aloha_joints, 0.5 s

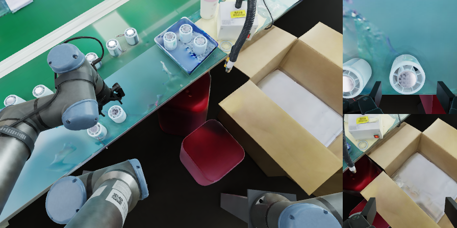R joints -73 -55 -111 -76 82 14, 379 -370 425, 48 -1 -88, 0 -100 1, 87. L joints -67 -70 -143 -58 90 -22, 311 293 92, 0 0 -100, 70 -72 0, 73. Camera 69 2 763, 33 9 -94, 11 -99 -6
[-1.166, -1.216, -2.490, -1.011, 1.573, -0.381, 0.83, -1.279, -0.956, -1.939, -1.334, 1.425, 0.247, 1.00]

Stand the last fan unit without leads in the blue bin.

[-1.164, -1.341, -2.580, -0.796, 1.573, -0.379, 0.83, -1.279, -0.956, -1.939, -1.334, 1.425, 0.247, 1.00]
